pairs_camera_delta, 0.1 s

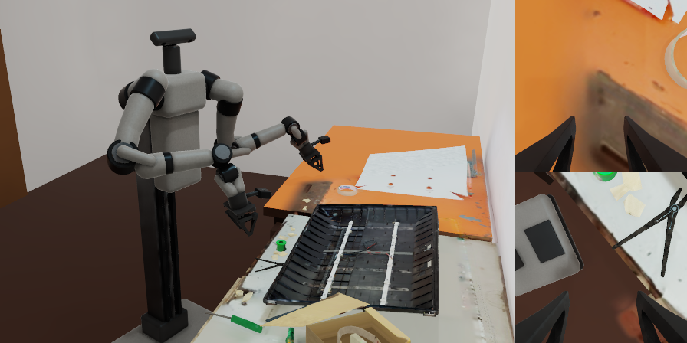R -39 181 1633, 21 87 44, 50 29 -82, 56. L 267 -18 2257, 56 71 43, 27 34 -90, 39. Base. Camera 839, 0 -94 -34

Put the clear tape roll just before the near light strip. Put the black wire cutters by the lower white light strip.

R: rotation rx=+0.0 ry=+0.1 rz=+0.0 | L: position x=+0 y=+0 z=+0 grip=-1 | base forward=+9 left=+0 turn_left=-0.4
